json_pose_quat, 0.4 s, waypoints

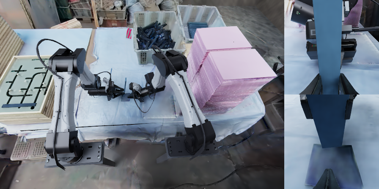R 351 23 14, -3 89 -46, 100 2 -3, 0. L 355 63 79, 0 -99 -10, -100 0 -1, 21. Camera -74 0 768, 50 -7 -86, -7 -100 4
{"right": {"position": [0.351, 0.023, 0.014], "rotation": [0.380, -0.604, -0.603, -0.356], "gripper": 0.000}, "left": {"position": [0.355, 0.063, 0.079], "rotation": [0.473, 0.522, -0.527, 0.475], "gripper": 0.021}}

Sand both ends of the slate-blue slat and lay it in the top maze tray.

{"right": {"position": [0.354, 0.017, -0.004], "rotation": [0.354, -0.623, -0.606, -0.346]}, "left": {"position": [0.345, 0.058, 0.045], "rotation": [0.475, 0.530, -0.518, 0.474], "gripper": 0.000}}
